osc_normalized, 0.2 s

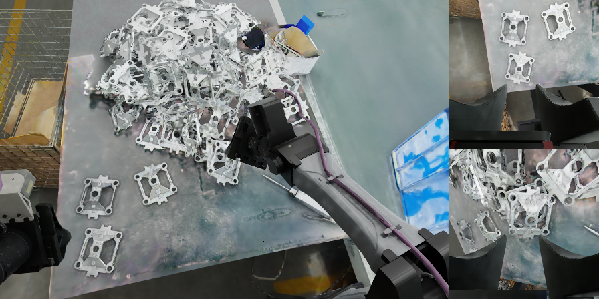R 407 -111 130, 60 20 -77, -33 -82 -47, 51. L 279 278 249, 62 -10 -78, -17 -99 0, 46. Camera 124 -4 763, 43 -11 -90, -25 -97 0

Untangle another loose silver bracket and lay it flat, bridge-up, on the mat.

[-0.001, -0.059, -0.017, 0.040, 0.002, -0.048, -0.19, 0.000, 0.000, 0.000, 0.000, 0.000, 0.000, -0.06]
